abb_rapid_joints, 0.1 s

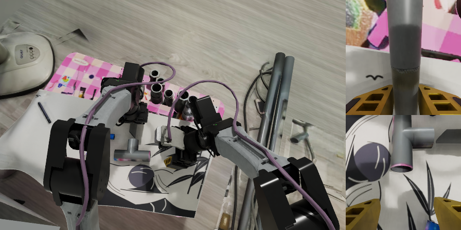R joints 24 108 63 -26 -40 -60, 304 43 59, -4 68 -73, 100 4 -2, 57. L joints -7 121 84 -43 -2 -6, 422 159 18, 16 1 -99, -2 -100 -1, 24. Camera 63 29 828, 42 1 -91, 4 -100 1
T_ROB_R: MoveAbsJ [24.3,108.1,62.9,-26.1,-39.8,-60.5], vmax, fine, tool0;
T_ROB_R: g_MoveTo 57.3;
T_ROB_L: MoveAbsJ [-7.5,121.2,83.7,-43.3,-1.5,-6.4], vmax, fine, tool0;
T_ROB_L: g_MoveTo 23.6;

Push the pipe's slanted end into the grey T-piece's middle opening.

T_ROB_R: MoveAbsJ [24.1,106.1,62.0,-27.4,-40.7,-61.5], vmax, fine, tool0;
T_ROB_R: g_MoveTo 58.1;
T_ROB_L: MoveAbsJ [-7.6,120.2,84.0,-44.5,-1.4,-6.5], vmax, fine, tool0;
T_ROB_L: g_MoveTo 0.0;
